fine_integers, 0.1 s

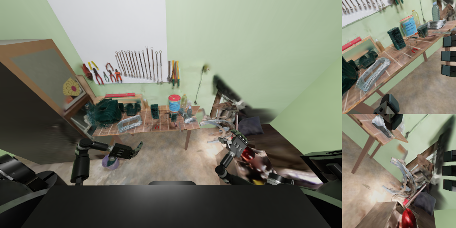R 524 -481 235, 61 19 -77, -19 98 9, 114, tips -112 -40 144, -161 -173 131, -137 -196 131, -110 -214 122. L 472 405 205, 90 28 -34, 28 -96 -4, 114, tips -112 41 144, -161 174 130, -136 196 129, -109 215 122. Base. Camera 40 2 991, 73 1 -68, 0 -100 -1
52380,-48117,23535,-1967,24491,1978,11400,-11173,-4037,14428,-16078,-17284,13093,-13656,-19611,13062,-10959,-21436,12229,47164,40485,20514,-23989,-3127,-16812,11400,-11160,4143,14400,-16103,17443,12991,-13579,19648,12949,-10896,21513,12152,0,0,0

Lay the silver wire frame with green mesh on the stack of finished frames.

52383,-48133,23543,-1960,24496,1961,11400,-11173,-4037,14428,-16073,-17278,13096,-13655,-19610,13063,-10890,-21350,12269,47165,40485,20515,-23984,-3133,-16817,11400,-11160,4141,14401,-16071,17408,13008,-13530,19591,12977,-10872,21483,12166,914,-381,-79
